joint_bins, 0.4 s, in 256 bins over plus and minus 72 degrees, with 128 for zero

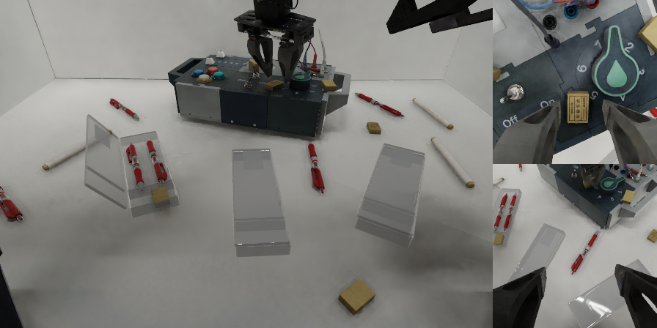R joints 30 -53 63 3 33 2, 212 -163 255, 60 41 -69, 49 -87 -9, 68. L joints -36 42 -26 -2 61 11, 464 -51 121, 16 -17 -97, -72 -69 0, 39. Camera -104 13 312, 81 0 -59, -1 -100 0

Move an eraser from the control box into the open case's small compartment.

128 128 128 128 128 128 255 128 128 128 129 128 127 144
